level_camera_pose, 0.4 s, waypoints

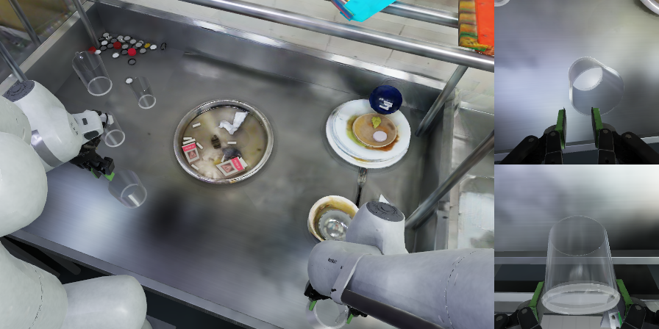R 197 907 167, -16 93 -33, 94 4 -33, 82. L -397 843 516, 15 99 6, 94 -12 -31, 34. Camera 974, 0 84 54, 100 0 0
R549727292484593467594504467082 L401711379515599506594488469034

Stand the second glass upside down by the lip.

R552731290488594467594500467041 L399711380507599508594496466034
